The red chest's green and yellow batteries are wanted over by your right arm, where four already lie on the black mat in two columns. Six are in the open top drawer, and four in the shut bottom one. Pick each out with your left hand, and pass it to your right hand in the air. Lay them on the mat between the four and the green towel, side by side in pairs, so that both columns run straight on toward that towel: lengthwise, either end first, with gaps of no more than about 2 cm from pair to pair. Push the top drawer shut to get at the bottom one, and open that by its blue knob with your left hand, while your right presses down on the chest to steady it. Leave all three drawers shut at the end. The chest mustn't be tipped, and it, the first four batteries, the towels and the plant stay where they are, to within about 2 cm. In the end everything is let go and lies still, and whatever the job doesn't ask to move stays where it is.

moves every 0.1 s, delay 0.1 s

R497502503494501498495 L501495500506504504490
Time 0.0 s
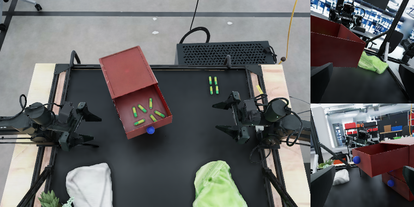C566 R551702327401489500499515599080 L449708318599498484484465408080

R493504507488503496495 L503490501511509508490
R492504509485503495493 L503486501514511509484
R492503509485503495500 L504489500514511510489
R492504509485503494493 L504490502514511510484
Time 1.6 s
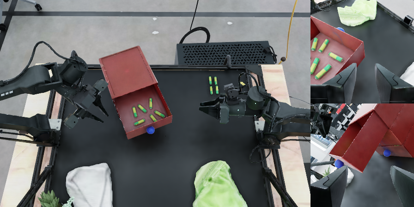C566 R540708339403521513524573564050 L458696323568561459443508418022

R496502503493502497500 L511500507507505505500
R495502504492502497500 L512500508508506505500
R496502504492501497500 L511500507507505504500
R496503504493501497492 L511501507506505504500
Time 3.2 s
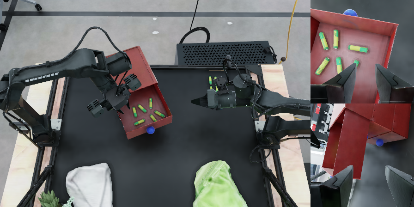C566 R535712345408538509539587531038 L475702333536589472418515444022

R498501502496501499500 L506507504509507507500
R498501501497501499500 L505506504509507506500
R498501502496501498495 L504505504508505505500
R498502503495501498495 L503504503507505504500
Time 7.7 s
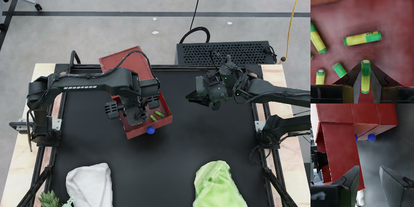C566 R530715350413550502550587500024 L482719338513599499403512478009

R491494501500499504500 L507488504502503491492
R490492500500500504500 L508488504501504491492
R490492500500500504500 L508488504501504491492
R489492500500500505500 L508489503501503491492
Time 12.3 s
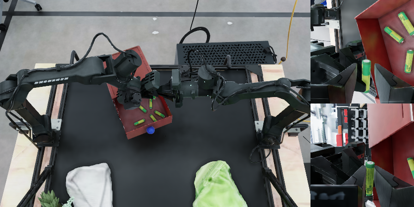C566 R498698350401513502513599500009 L499698345570571496429570502021

R512504500500500496491 L491501499497492506500
R514505500500500494491 L491505498495488509500
R513505500500500494491 L492509498494486510500
R513506501499500494491 L492512498494486511500
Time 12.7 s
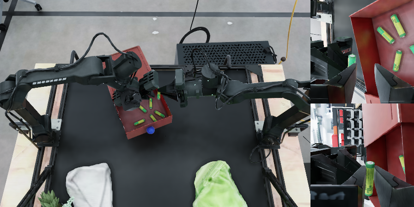C566 R503699350402519502519598500009 L496699344564577500423563490021

R512507502499499494491 L492512498494486510500
R508505501500499496491 L495507499496491506500
R506505501500500497491 L496506499497492505500
R506505501500500496491 L496507499497492506500
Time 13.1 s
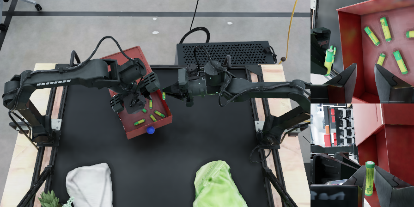C566 R507701350403525501525597500009 L494703343554584504419553474021

R507506502500500495491 L495509498496492507500
R507505502500500496491 L495507498497493505500
R505503502500500497491 L496507499497493505500
R505504502500500497491 L497506500497493505500
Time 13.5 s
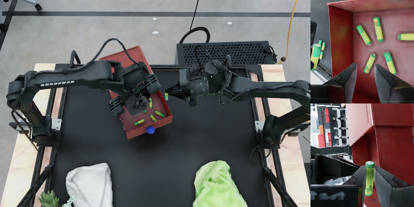C566 R510703351405531501531595500009 L492705342546588506418545464021

R505504502500500497491 L497506500497494505500
R504503501 L497505500498494504500
R503504502500500498491 L498505500498494504500
R503504502500500497491 L498504499498494504500
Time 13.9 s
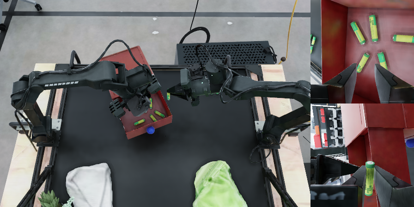C566 R511704352406534501534594500009 L491708342539592507419538455021

R503503502 L498504500498495504500
R503503501500500498491 L498505499497494505500
R504503501500500498491 L498505499496492506500
R504503501500500497491 L498505500496491507500
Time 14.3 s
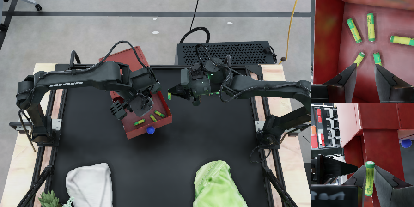C566 R513705352407537501537593500009 L490709341533594506421532448021

R503504501 L498505500496490509500
R503504501500500498491 L498505500495488510500
R504505501500500497491 L498505500495487511500
R504503501 L498505500495486511500
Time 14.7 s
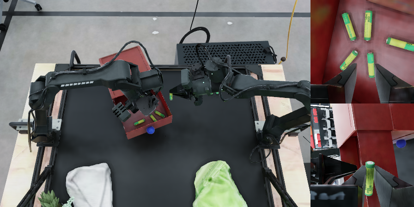C566 R514707353408540502540592500009 L489711341520598505426518435021

R502501501 L499503501497492507500
L500501501499497503500
hold
hold
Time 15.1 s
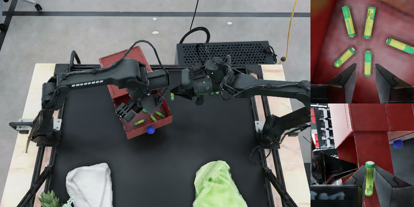C566 R515707353409541502541591500009 L489712341511599503432510428021

hold
hold
R504505502500500496491
R509508504500500493491
R511509505500500492491
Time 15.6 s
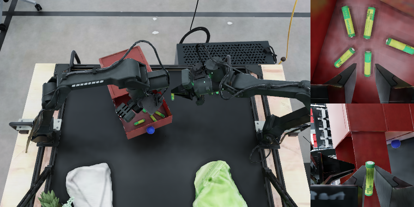C566 R517709354411545501545589500009 L489712341511599503432510428021

R508506504500500495491
R508505504500500495491
R509507505500500493491
R511508505500500492491
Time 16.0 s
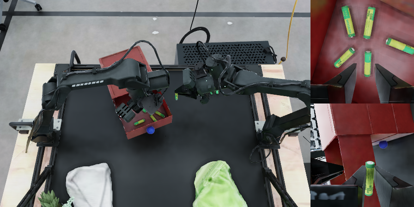C566 R520712355415553501553585499009 L489712341511599503432510428021

R511508505500500492491
R509507504500500494491
R509507504501500494491
R510508505501500493491
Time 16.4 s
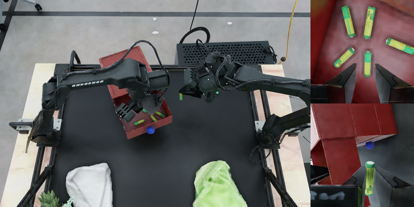C566 R524715357420561501561580500009 L489712341511599503432510428021

R511508506500500492491
R511509505500500492491
R509507504500500494491
R509508505500500494491
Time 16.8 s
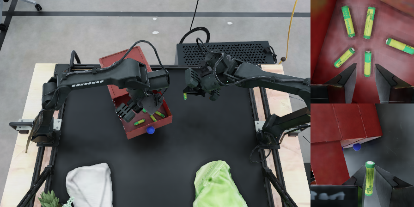C566 R529718359427569501569573500009 L489712341511599503432510428021

R510508505500500493491
R512509505500500492491
R512509505500500492491
R509508505500500493491
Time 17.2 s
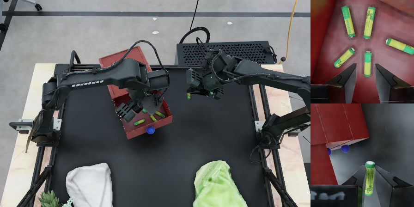C566 R533721360434575501575566500009 L489712341511599503432510428021

R509508505500501493491
R510508505500501493491
R512509505500500492491
R511509506500500492491
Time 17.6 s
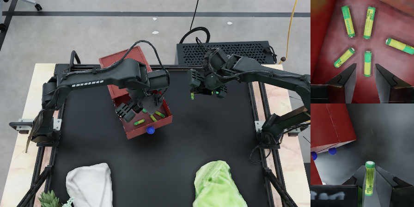C566 R537724362441581501581559499009 L489712341511599503432510428021

R510508505500500493491
R509507504500500494491
R510507505501500493491
R511508505501500492491
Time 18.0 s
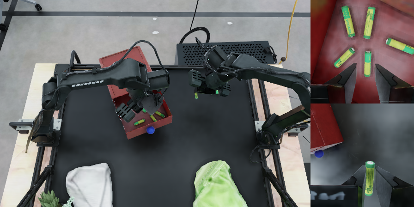C566 R542727364450587500587550500009 L489712341511599503432510428021

R511509506500500492491
R510507505500500494491
R510507504500500494491
R510508505500500493491
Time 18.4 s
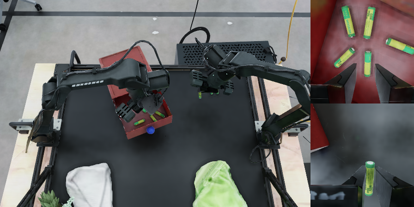C566 R546730366458591501591542500009 L489712341511599503432510428021

R511509506500500492491
R512509506500500492491
R510507505500500493491
R510507505500500493491
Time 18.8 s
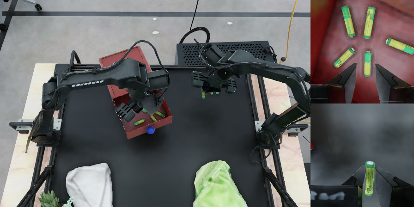C566 R550733368468595500595532500009 L489712341511599503432510428021

R510508505500501493491
R511509505501500493491
R511508505501500493491
R510507505500500493491
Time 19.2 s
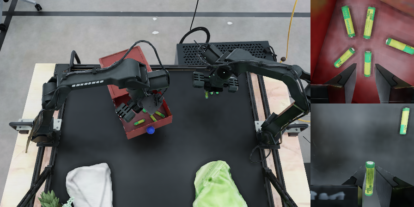C566 R554736369477597500597523500009 L489712341511599503432510428021

R506504503500500496491
R505504503500500496491
R506504503500500496491
R507505503500500496491
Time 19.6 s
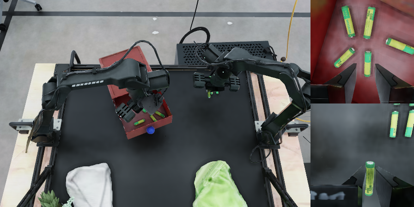C566 R557738370483599500599517500009 L489712341511599503432510428021

R506504503500500496491
R505505503500500496491
R505504502500500496491
R504502502
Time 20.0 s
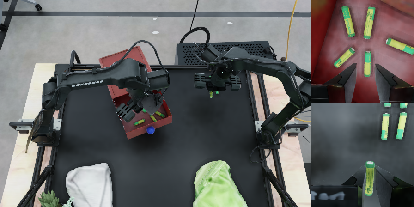C566 R560740371489599500599511500009 L489712341511599503432510428021

R503502502500500498491
R503503502500500498491
R503502502500500498491
R503502502500500497491
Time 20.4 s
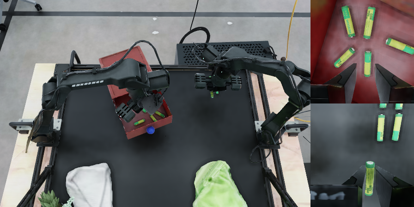C566 R561741372492600500600508500009 L489712341511599503432510428021

R504503502
R503502502501500498491
R504503501500500497491
R504503502500501497491
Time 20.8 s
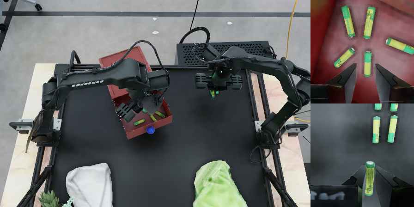C566 R563742373495600500600505500009 L489712341511599503432510428021

R503503502
R503502502500500498491
R504503501500500497491
R503503502
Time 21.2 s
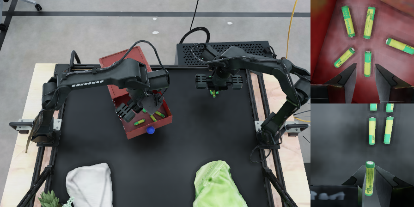C566 R564743373498600500600502500009 L489712341511599503432510428021

R502501502
hold
hold
hold
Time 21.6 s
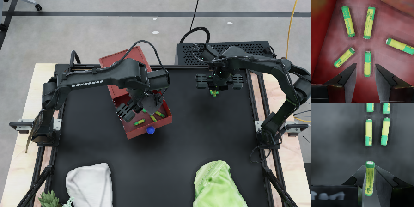C566 R565743374499600500600501499009 L489712341511599503432510428021

hold
R500506499
R500512499500500499491
R501516498
R501510499
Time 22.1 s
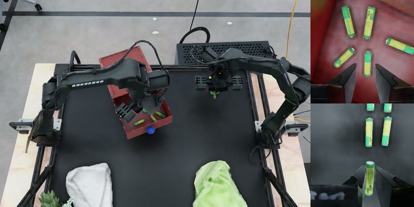C566 R565746373500600500600500500009 L489712341511599503432510428021

R500509499
R501512499
R501515499
R501515499
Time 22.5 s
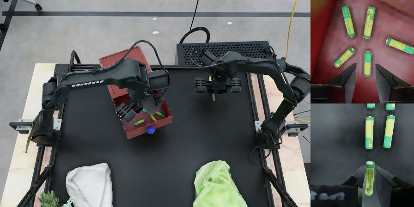C566 R565751373500600500600500500009 L489712341511599503432510428021

R500515500
R500515500
R500513499
R500510499
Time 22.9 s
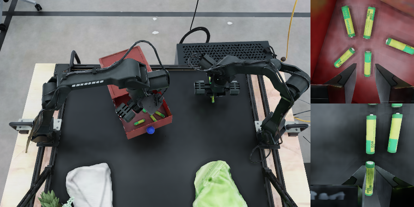C566 R565757373500600500600500500009 L489712341511599503432510428021

R500509500
R500506500
R500503500
R500501500500500500514
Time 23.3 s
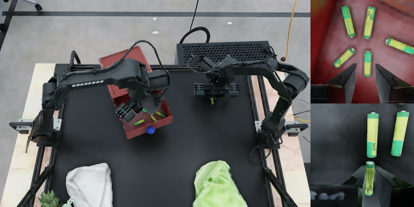C566 R565759373500600500600500500009 L489712341511599503432510428021

R500500500501500500510
R500495500500500500507
R501490499
R497486499500500502500
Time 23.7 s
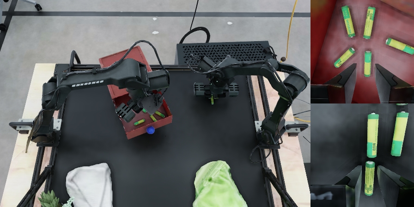C566 R565758373500600501600500500019 L489712341511599503432510428021

R494486497500500503500
R492487497500500504500
R492487497500500504500
R494490498500500503500
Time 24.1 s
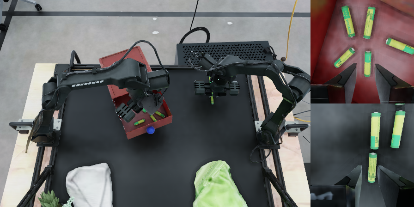C566 R563753372497600500600503500019 L489712341511599503432510428021

R493491497500500504500
R490491496500500505500
R489490496500500506500
R489490496500500506500
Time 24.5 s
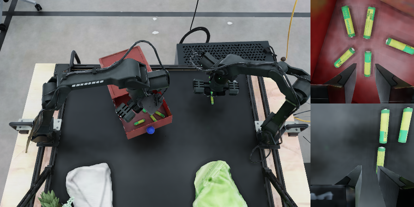C566 R560749371491600500600509500019 L489712341511599503432510428021

R489490496500500506500
R489490496500500506500
R490491496500499505500
R490491496500500505500
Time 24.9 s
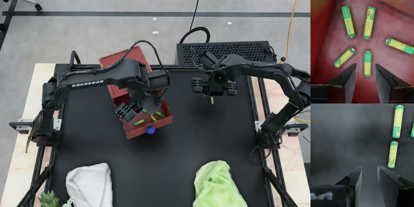C566 R556746369483599500599517500019 L489712341511599503432510428021

R490490496500500506500
R489490496500500506500
R489490496500500506500
R489490496500500506500
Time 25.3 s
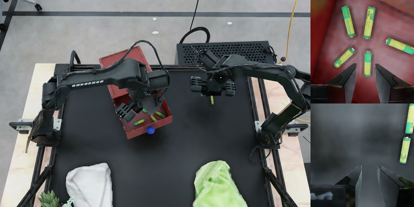C566 R552742367475597501597525500019 L489712341511599503432510428021

R489489496500500506500
R490491496500500505500
R490491496500500505504
R490490496500500506500
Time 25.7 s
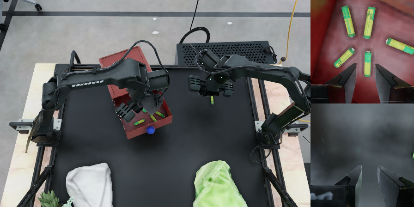C566 R548738366468595501595532500019 L489712341511599503432510428021

R489489496500500506500
R488489496500500506500
R489490495500500506500
R489489496500500506500
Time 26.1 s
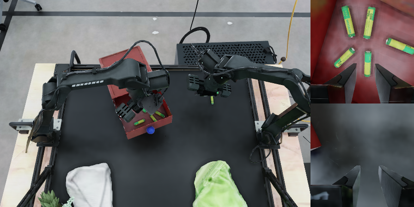C566 R544735365461592501592539500022 L489712341511599503432510428021

R493494497500500503500
R493494497500500504500
R491491496500500505500
R490490496500500506500
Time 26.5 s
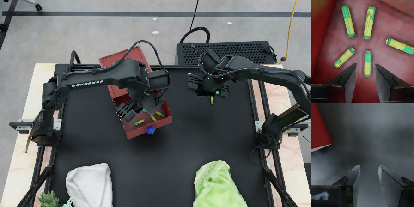C566 R541732363455590501590545500022 L489712341511599503432510428021

R489490496500500506500
R491491496500500505500
R495496497
hold
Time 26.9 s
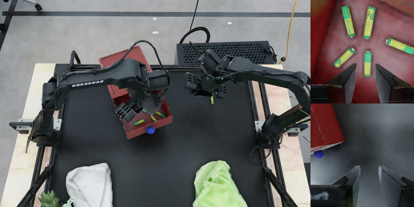C566 R537728362449586501586551500022 L489712341511599503432510428021

hold
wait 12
R496496498500499503500 L499506500499500502500
R492492497500500506500 L500512500500500505500
R490490496500500508500 L500515500500500507500
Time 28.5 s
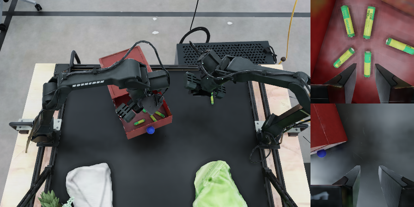C566 R536727362447585501585553500022 L489714341510599503431509428021

R492491496500500508500 L500513500500500506500
R492492496500500507500 L500512501500500504500
R491491496500500507500 L500513501
R490491496500500508500 L500511500
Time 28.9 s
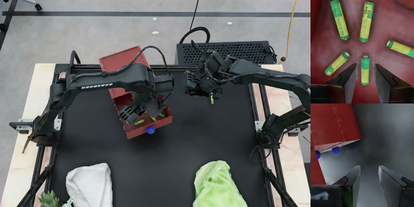C566 R532723360438579502579562500022 L489719341502600503431503428021

R491490495500499508500 L500508500500500501500
R491491495500500508500 L500504500
R491491496500500508500 L500503500
R490491496499500508500 L500501501500500500479
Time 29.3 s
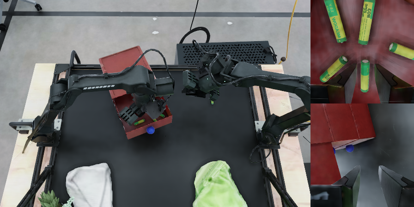C566 R528720359430571502571570501022 L489722341501600503431503428021

R490489496500499508500 L500500501500500500479
R492491496500500507500 L500500500500500500490
R491491495500500507500 L500500500500500500492
R491492495500500507500 L500500500500500500492
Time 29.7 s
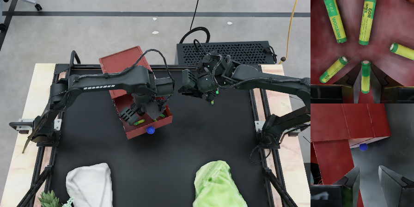C566 R524716357422563502563578501022 L489722341501600503431503428009

R491490496500500508500 L502495500502504495492
R491490496500500508500 L503489501504509490492
R491491496500500508500 L504485502505513487492
R491491495500500508500 L504486502506514487492
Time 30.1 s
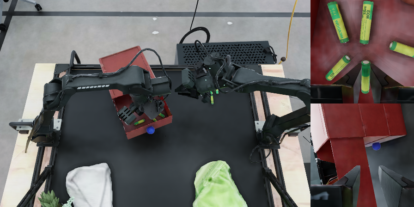C566 R519712356415553502553585501022 L490719341512599506425513435009

R491490495500499508500 L505486502506513488492
R491490496499500507500 L506486502506512489492
R492491496500500507500 L506485503505511490492
R492492496500500507500 L505486503505511491492
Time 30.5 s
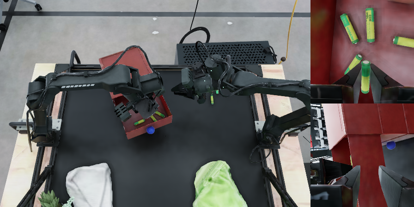C566 R516708354411545502545589501022 L492714342527596509419528449009

R491492496500500508500 L506486502505511491492
R491491496500500508500 L506486502505511491492
R491491496500500508500 L506486502505512490492
R491491497500500507500 L506486503505513489492
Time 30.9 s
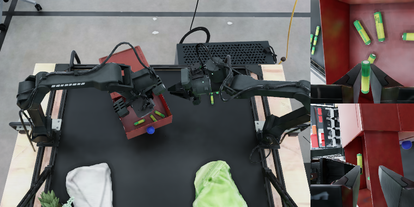C566 R512704352406533502533594501022 L494708344543590510417543466009

R491492496500500507500 L507486502506513488492
R491491496500500508500 L507486502506513488492
R491491496500500508500 L507486502506513488492
R492491496499500507500 L507485502506514488492
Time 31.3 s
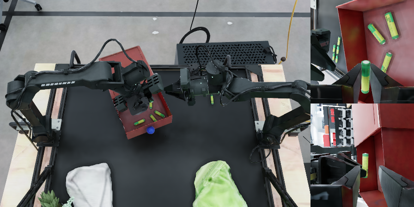C566 R508700351403524502524597501022 L497704344557582507420557482009

R492491496500500507500 L506485502506514488492
R491491497500500508500 L506485501506514489492
R494495498500500505500 L504491501504508493492
R498500499 L501497500501503498492
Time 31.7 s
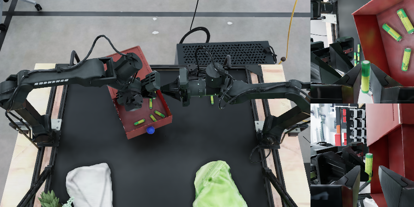C566 R504697350401514502514599502022 L500699345570572501428570501009

hold
hold
hold
hold
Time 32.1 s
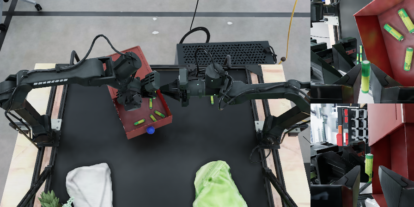C566 R504697350401513502513599501022 L500698345570571500429570502009

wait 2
R495502500
R489501500
R485500501
R490499501
R494500500
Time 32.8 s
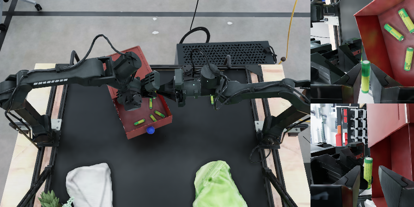C566 R500698350401514502514599501022 L500698345570571500429570502009

R494500501
R495499501
R497499500
R499498500500500500477
